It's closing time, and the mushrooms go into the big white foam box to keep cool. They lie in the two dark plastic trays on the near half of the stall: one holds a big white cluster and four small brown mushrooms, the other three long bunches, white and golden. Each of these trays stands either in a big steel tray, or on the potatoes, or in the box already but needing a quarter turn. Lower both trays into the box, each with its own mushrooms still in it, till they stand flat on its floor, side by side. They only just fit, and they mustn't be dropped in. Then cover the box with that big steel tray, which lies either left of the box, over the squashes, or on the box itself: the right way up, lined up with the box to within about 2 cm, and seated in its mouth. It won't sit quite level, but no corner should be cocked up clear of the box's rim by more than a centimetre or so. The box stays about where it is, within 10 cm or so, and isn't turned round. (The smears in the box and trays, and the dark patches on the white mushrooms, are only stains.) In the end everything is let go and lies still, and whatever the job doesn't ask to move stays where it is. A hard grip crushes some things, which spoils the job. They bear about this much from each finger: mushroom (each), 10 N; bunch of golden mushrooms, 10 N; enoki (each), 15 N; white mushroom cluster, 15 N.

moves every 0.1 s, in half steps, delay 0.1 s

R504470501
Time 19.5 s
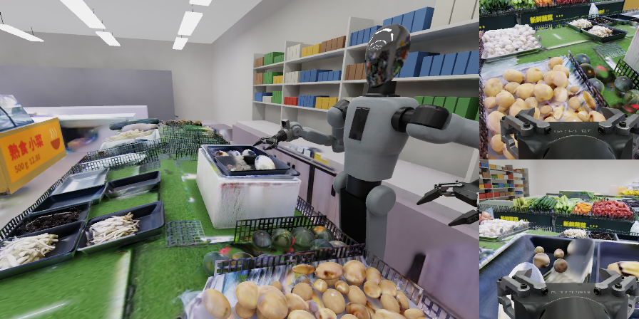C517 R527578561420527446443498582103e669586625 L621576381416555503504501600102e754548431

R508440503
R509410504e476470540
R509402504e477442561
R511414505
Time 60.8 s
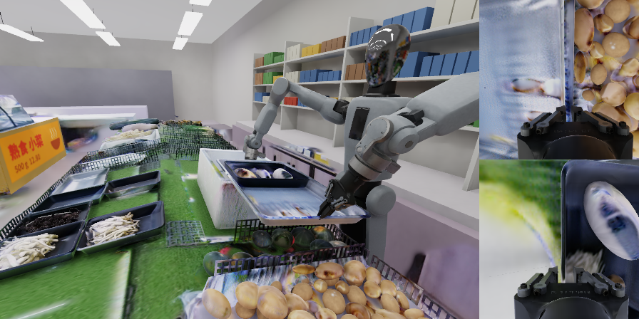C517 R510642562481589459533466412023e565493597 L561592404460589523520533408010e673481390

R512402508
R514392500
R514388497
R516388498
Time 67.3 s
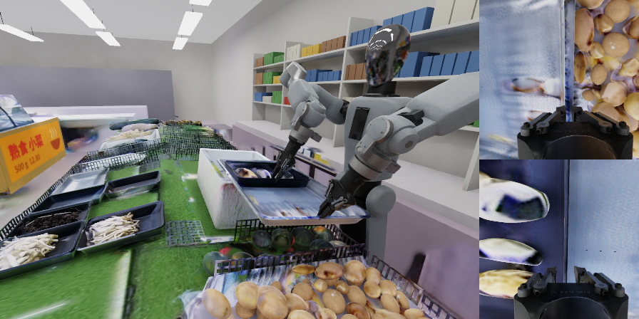C517 R538591474459591505527517405027e565484550 L561592404460589523519533408010e673481390

R499514502
R496514502
R496510502
R499504502501500498472
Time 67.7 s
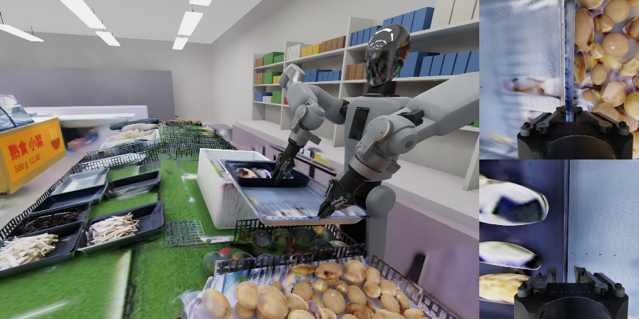C517 R538594474459591505527517405027e564487550 L561592404460589523519533408010e673481390

R500502500500500500472
R498502499500500500483
hold
hold
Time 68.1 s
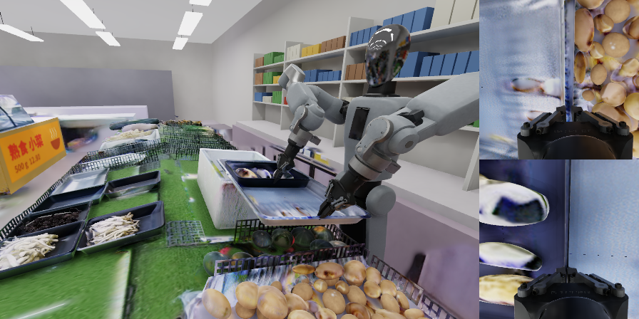C517 R538594474459591505527517405003e564486550 L561592404460589523520533408010e673481390

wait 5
R500492500
R502484501
R503462507
R503442509
R494434527
R489436546
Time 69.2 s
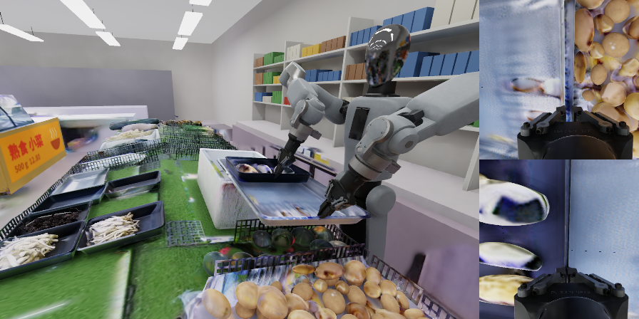C517 R539588476460591505527517405003e565483554 L561592404460589523520533408010e673481390

R483456563
R481472566
R482484564e517472561
R480488563e520472556
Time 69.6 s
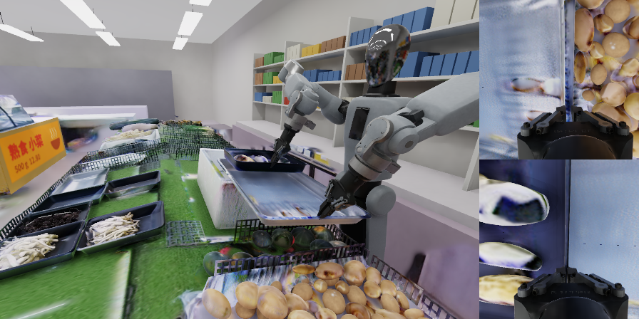C517 R535581488460592505527517405003e567479567 L561592404460589523519533408010e673481390

R477490568
R475494572
R487494542
R488494540499498502498e519484536
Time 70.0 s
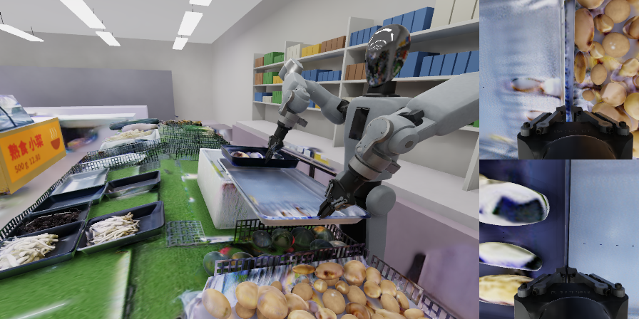C517 R531581501460591505527517405003e569476579 L561592404460589523519533408010e673481390

R481492555e523484549
R472492575
R484494542
R485494541
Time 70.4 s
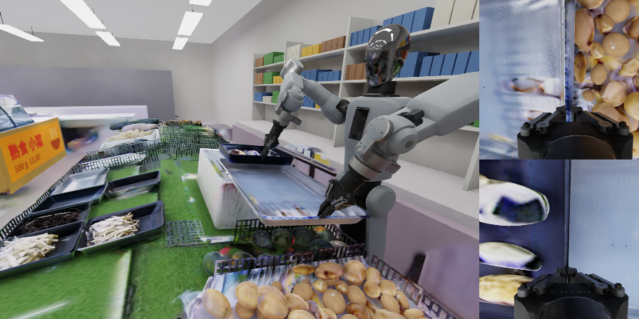C517 R528580512460591505528517406003e573475589 L561592404460589523519533408010e673481390

R481492555
R475492572
R486494539
R486494539
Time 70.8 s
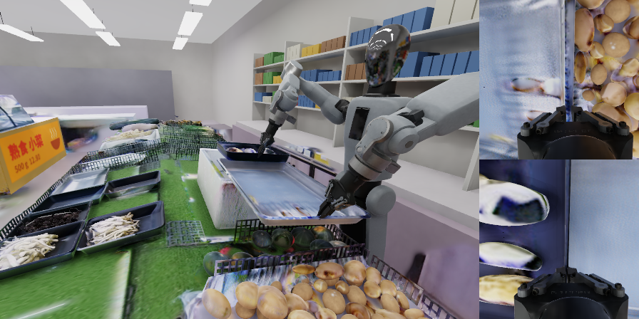C517 R524580523460591505528517406003e575477599 L561592404460589523519533408010e673481390

R479492553
R475494572
R486494539
R485494538
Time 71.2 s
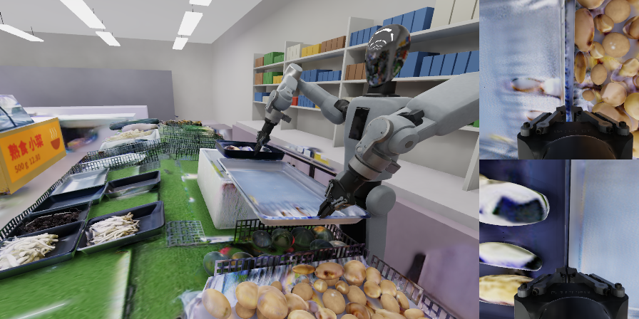C517 R521581534460591505528517406003e578481609 L561592404460589523519533408010e673481390

R478494552501498503498
R473498571
R476504566
R474508565
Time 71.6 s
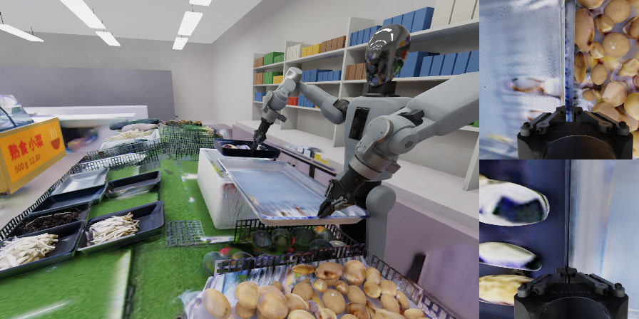C517 R517581545460591505529518406003e582485618 L561592404460589523519533408010e673481390

R474508562e531520544
R473510563e531516540
R472510565
R471512562
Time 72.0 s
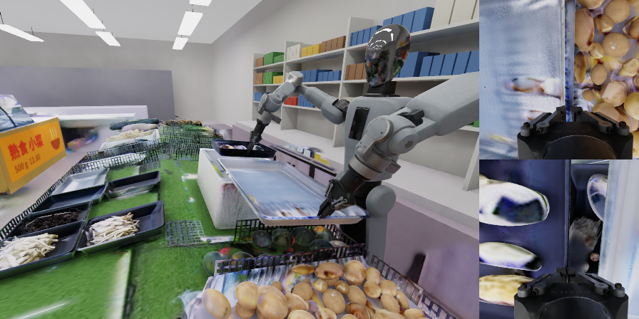C517 R513585558460591505529518406003e587489626 L561592404460589523519533408010e673481390

R480504537
R483500530e517498511
R483500530e518492509
R480500535
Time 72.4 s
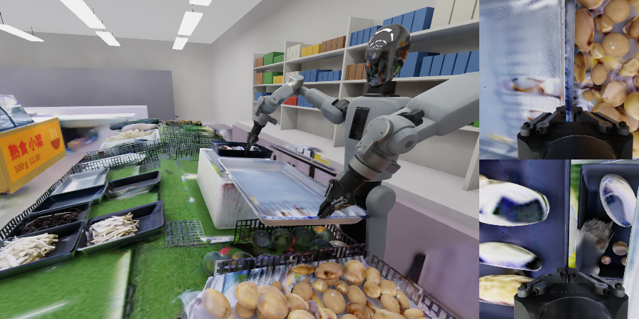C517 R510588565460592504529517406003e590493631 L561592404460589523519533408010e673481390

R482498527
R487498520
R487496516e512478496
R487496513e511466490
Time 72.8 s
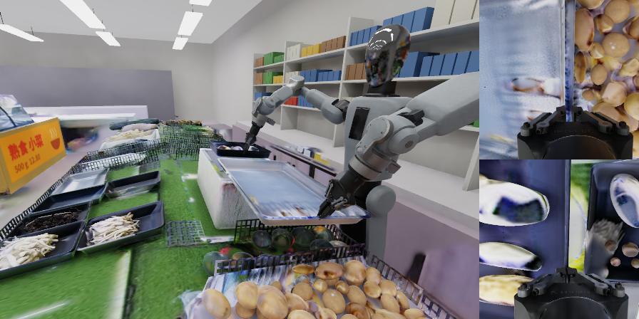C517 R508590572460592504529517406003e592494633 L561592404460589523519533408010e673481390

R486492517
R486492515
R488494511e510478492
R489494510e507466486
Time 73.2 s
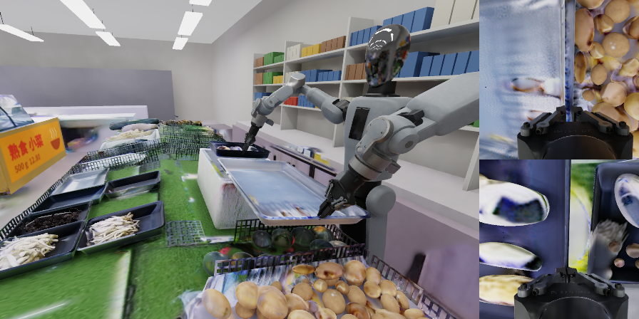C517 R507591575460592504529517406003e594491632 L561592404460589523519533408010e673481390

R490488508
R492488502
R492490497
R492490497
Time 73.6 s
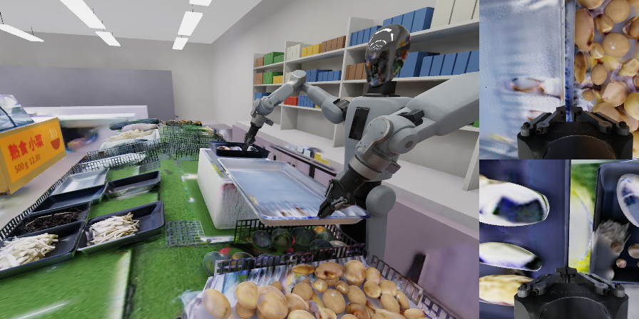C517 R506591576460592505529517406003e594487631 L561592404460589523519533408010e673481390

R492490497
R494492498
R496494499
R498496499
hold
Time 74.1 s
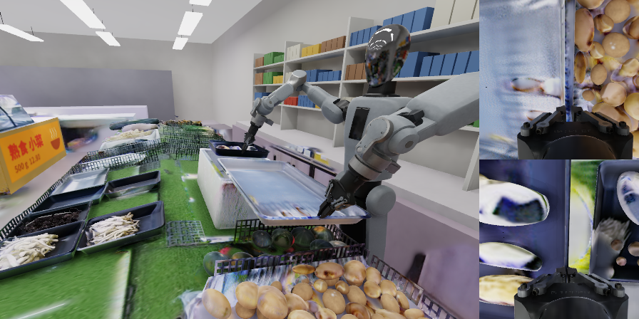C517 R506590576459591505529517406003e594487631 L561592404460589523519533408010e673481390

hold
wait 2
R497506498
R494512498
R489536498502500497498e474476464
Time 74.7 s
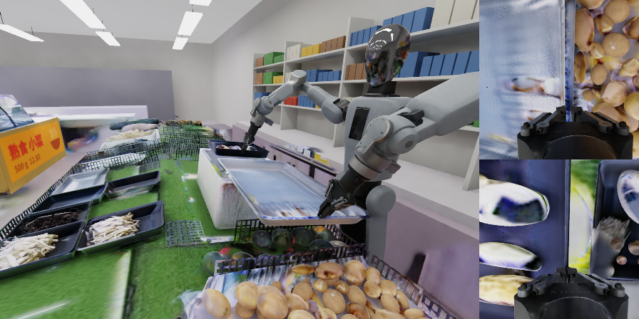C517 R505590575459591505528518406003e593486629 L561592404460589523519533408010e673481390

R488554497503500495498e462472449
R491568503503500495498
R492576505
R496576502
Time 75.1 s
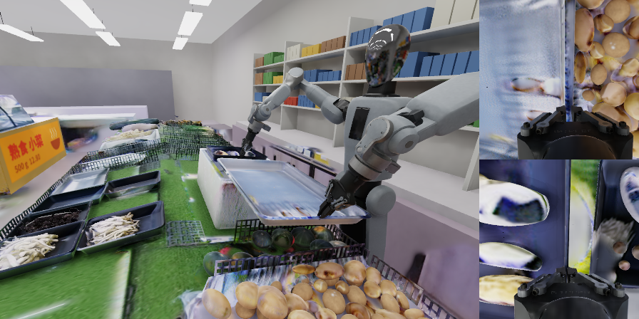C517 R502601574460592505529518406003e587485623 L561592404460589523519533408010e673481390

R494574498e460512466
R494574498e459512464
R495574504
R495576504
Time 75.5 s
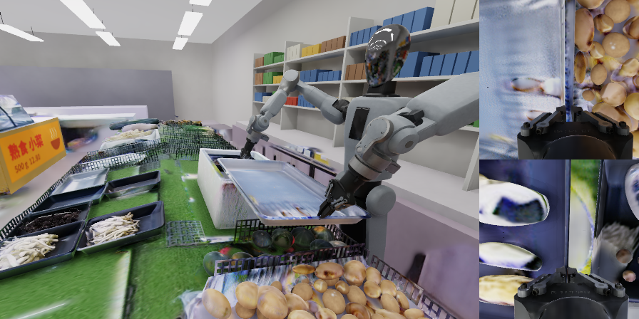C517 R501615573460592505529518406003e579488617 L561592404460589523519533408010e673481390

R494576501
R494574501
R494576501
R494570501
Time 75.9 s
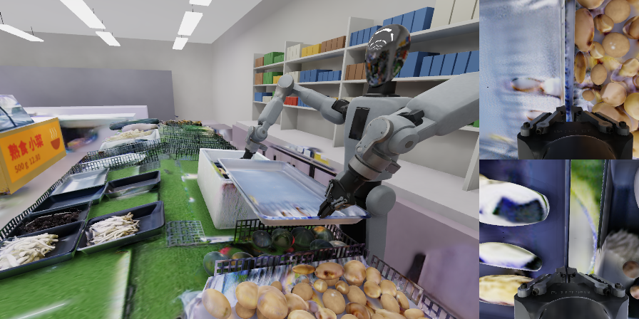C517 R499630573461592505529518406003e572495613 L561592404460589523519533408010e673481390

R494562501
R496544502
R497536501
R497532501
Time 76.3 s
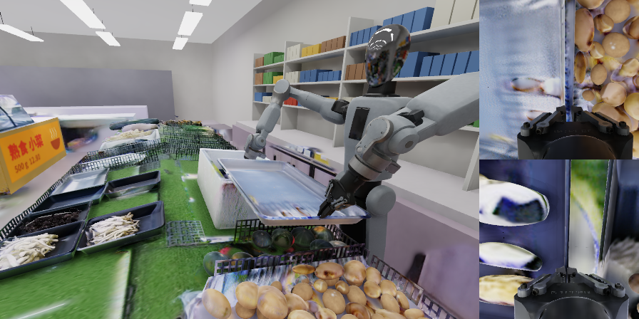C517 R498640573461592505529518406003e567501609 L561592404460589523519533408010e673481390

R499530502
R498524503
R499520502
R499516502
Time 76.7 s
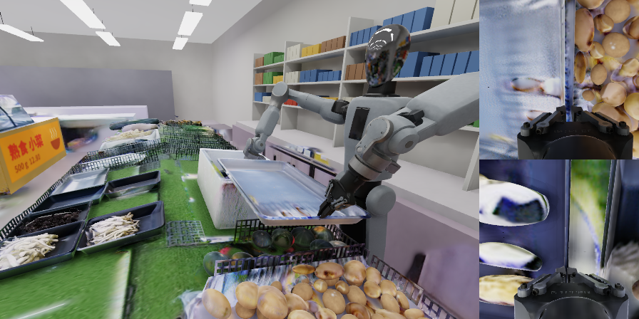C517 R497645573461592505529518406003e565504607 L561592404460589523519533408010e673481390

R499516502
R499518502
R499518502
R501512503
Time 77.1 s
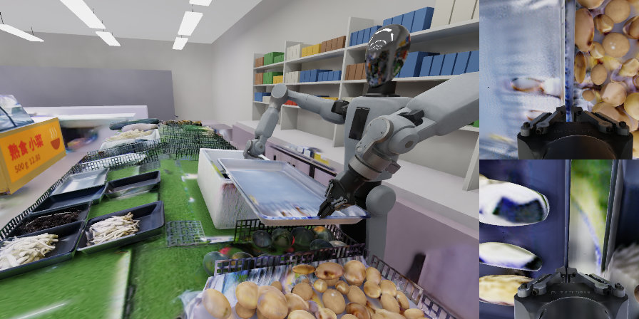C517 R497648573461592505529518406003e564506606 L561592404460589523519533408010e673481390

R502506504
R503504502
R503504502
R503504502
R503504502
R503502502
R503502502
R503502502
R502502501500500500522
R502502501500500500522
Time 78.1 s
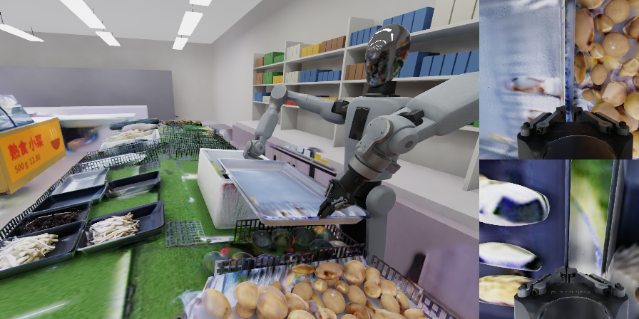C517 R496649573461592505529518406004e563507606 L561592404460589523519533408010e673481390

R502502501500502500517
R502502501500502500505
hold
hold
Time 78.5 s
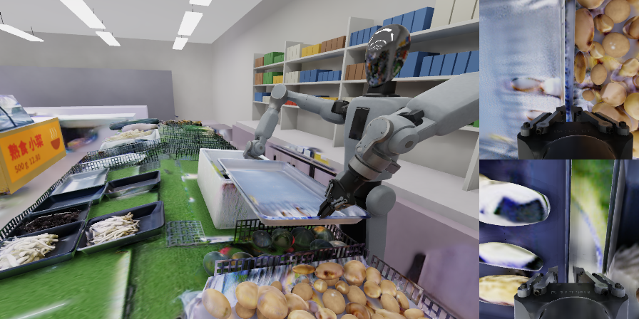C517 R496649573460592506528518406023e563506606 L561592404460589523519533408010e673481390

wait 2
R503490499
R504480498
R507458493
R512442493
R516422487493498500500
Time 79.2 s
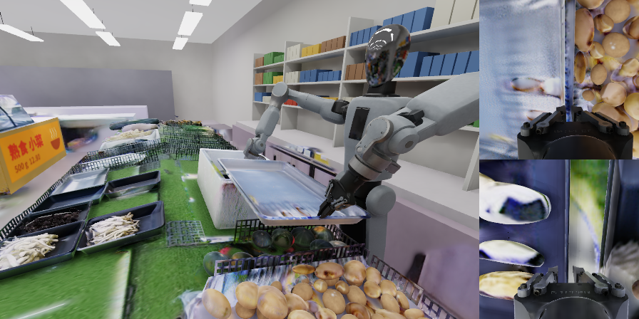C517 R497643572460592506528518406023e566503608 L561592404460589523519533408010e673481390

R520412484487498501500
R524402482484498502500
R528396480482496502500
R527392477479496503500
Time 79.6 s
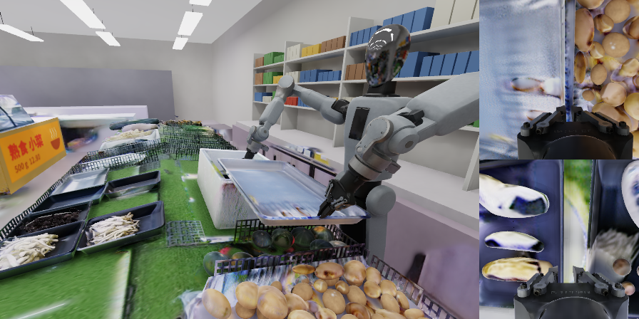C517 R502625570460592498529511405023e576495618 L561592404460589523519533408010e673481390

R528394480478498505500
R527394477478498505500
R528394475479498503500
R525392469476498504500
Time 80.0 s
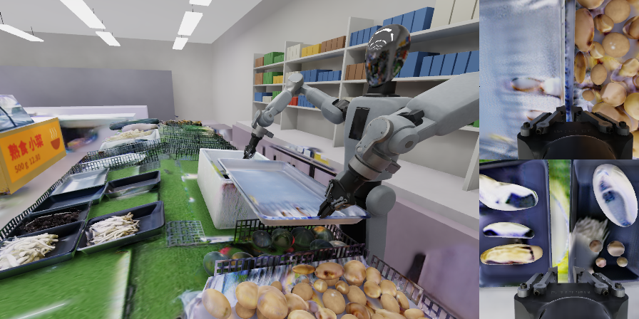C517 R508604566459590484531497405023e593492633 L561592404460589523519533408010e673481390

R526394464472496506500
R528406454471496505508e565502533
R529418445471498505508e551488517
R527454455483498503506
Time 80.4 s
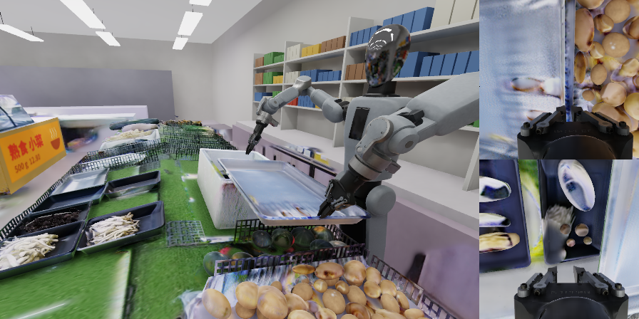C517 R513585558457584466532479408027e607494642 L561592404460589523519533408010e673481390

R525486459492498502500
R520500465494498501500
R516500472494498501500
R514500478e499478490
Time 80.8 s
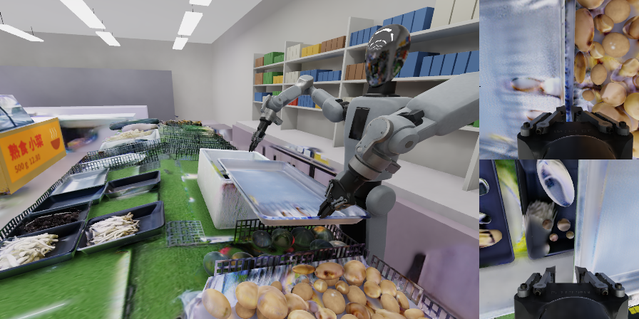C517 R517581550456580460534473410030e609493642 L561592404460589523519533408010e673481390

R510500485e500472486
R509504489500498500500
R509506489
R509506487498500499500
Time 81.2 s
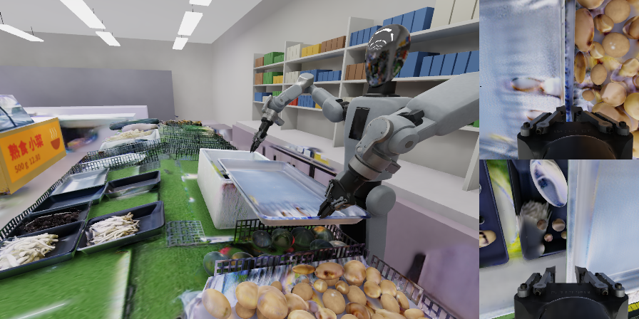C517 R519581547456580459534472410030e609491641 L561592404460589523519533408010e673481390

R509504487497500501500
R509504487
R507502490e497488493
R502502497e500488493
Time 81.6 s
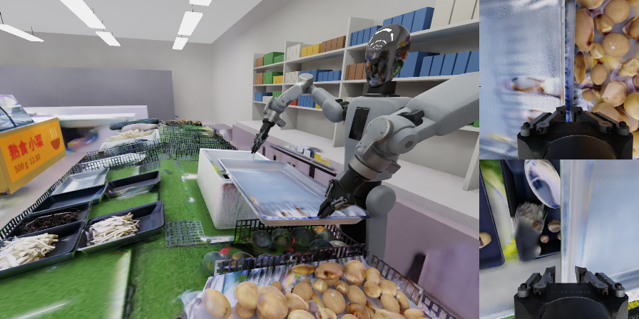C517 R520582545455579458534471411030e608491641 L561592404460589523519533408010e673481390

hold
hold
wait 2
R499512494
R497524491
